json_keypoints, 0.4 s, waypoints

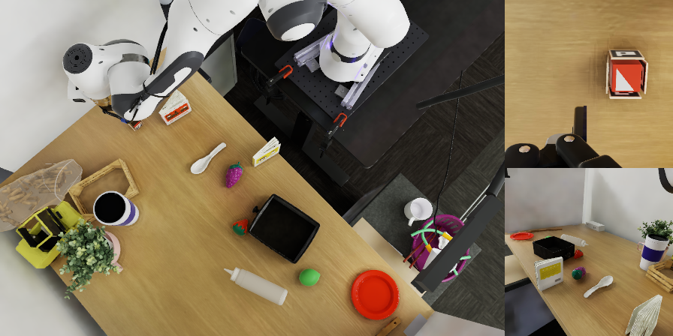R 617 -316 319, -1 0 -100, 0 100 0, 69. Camera 649 244 1474, -15 -15 -98, -71 70 0
{"arm": {"points": [617.8, -315.4, 439.0, 616.9, -360.1, 319.1, 616.6, -271.3, 318.9]}}

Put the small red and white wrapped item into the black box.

{"arm": {"points": [619.3, -317.4, 354.2, 619.0, -361.7, 234.2, 619.0, -273.3, 234.1]}}
